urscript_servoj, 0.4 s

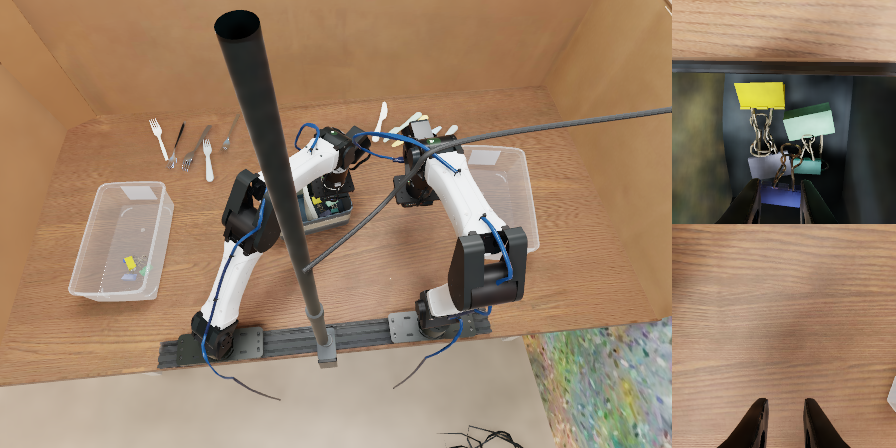R joints 5 79 66 -68 1 5, 268 -232 164, 16 0 -99, 0 -100 0, 19. L joints -43 132 116 -71 -11 -53, 356 -37 76, 12 13 -98, 18 -98 -11, 20. Camera -188 -23 965, 46 -2 -89, -9 -100 -2
servoj([0.0899, 1.3798, 1.1586, -1.1825, 0.0094, 0.0819]) # right
rq_move(202) # right
servoj([-0.7466, 2.3119, 2.0161, -1.2465, -0.1865, -0.9249]) # left
rq_move(199) # left

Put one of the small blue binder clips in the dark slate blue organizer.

servoj([-0.7287, 2.3583, 1.9976, -1.2350, -0.1969, -0.9134]) # left
rq_move(211) # left
